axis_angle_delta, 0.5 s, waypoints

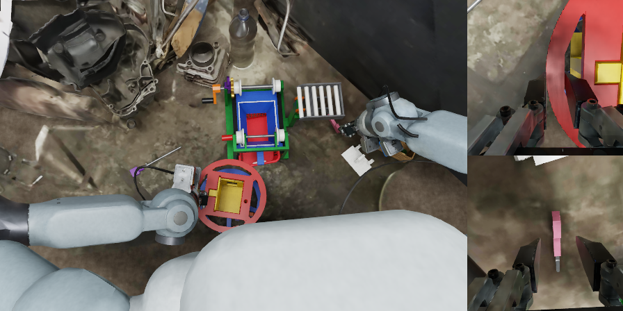R 411 -328 72, 24 9 -97, -36 93 0, 35. L 238 141 171, 25 -6 -97, -23 -97 0, 17. Camera 104 48 1194, 22 -2 -98, -9 -100 0

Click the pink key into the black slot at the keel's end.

right position: 0.0 0.0 0.0; gripper: 3.6
left position: 0.0 0.0 -1.4; rotation: -0.30 -0.14 0.94 0.1; gripper: 0.0
